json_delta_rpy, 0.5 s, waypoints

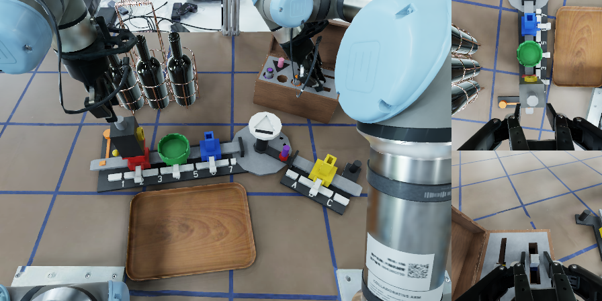R 610 -260 119, -23 -60 -76, -94 35 1, 32. L 402 261 242, -1 0 -100, -99 -16 1, 45. Camera 4 6 702, 54 1 -84, 1 -100 -1

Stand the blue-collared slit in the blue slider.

{"right": {"position": {"x": 0.2, "y": -1.3, "z": 11.1}, "rotation": {"roll": -0.1, "pitch": -0.1, "yaw": 0.0}, "grip": 0.00}, "left": {"position": {"x": -0.1, "y": -0.1, "z": -0.1}}}
